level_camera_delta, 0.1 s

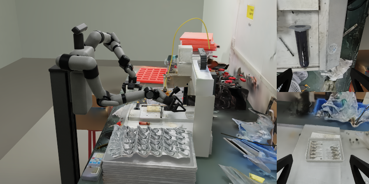R 283 742 1748, 91 42 2, 3 -1 -100, 90. L -45 729 1941, -5 100 0, -99 -5 10, 89. Camera 972, 0 34 94, 100 0 0

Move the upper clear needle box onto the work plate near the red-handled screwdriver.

R506503499500500501499 L500499498500500500499
